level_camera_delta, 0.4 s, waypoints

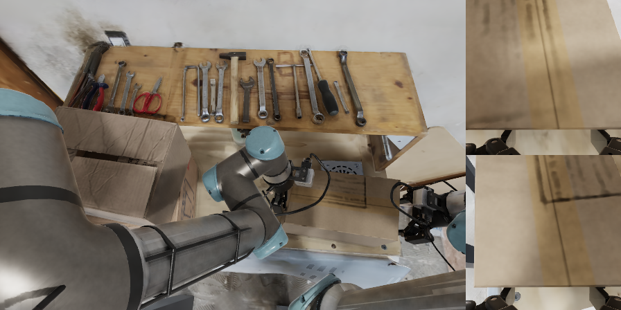R 434 763 162, -28 95 10, 31 -1 95, 88. L 130 764 232, 29 95 -9, -31 0 -95, 87. Camera 886, -4 90 44, 100 5 0

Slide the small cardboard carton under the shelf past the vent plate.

R523503580500474502500 L521500511500474499499
